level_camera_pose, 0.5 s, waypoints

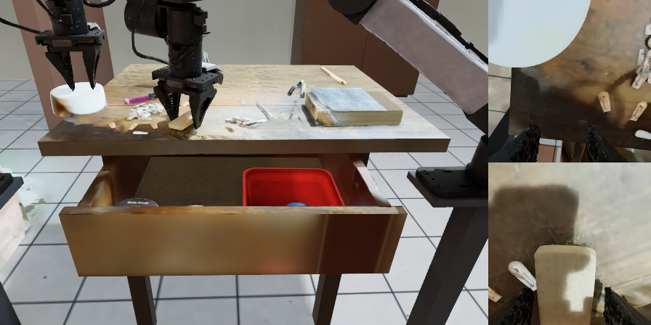R -105 255 606, -6 100 2, 91 6 -40, 50. L -299 197 633, 0 100 0, 99 0 17, 35. Camera 279, 1 50 87, 100 -2 0
R474564401494600502591506460050 L425549408500600500599500517035

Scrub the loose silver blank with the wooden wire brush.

R474564402493600503591507460049 L425549408500600500599500517034
